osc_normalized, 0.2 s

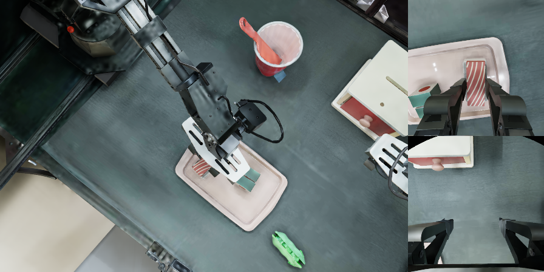R 76 -196 143, 14 -1 -99, -10 -100 0, 64. L -95 92 46, -10 -1 -99, 19 98 -3, 26. Camera -189 37 865, 16 11 -98, 61 -80 1

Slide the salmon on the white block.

[0.000, 0.000, 0.000, 0.000, 0.000, 0.000, -1.00, 0.000, -0.002, 0.000, 0.005, 0.001, 0.005, -0.60]
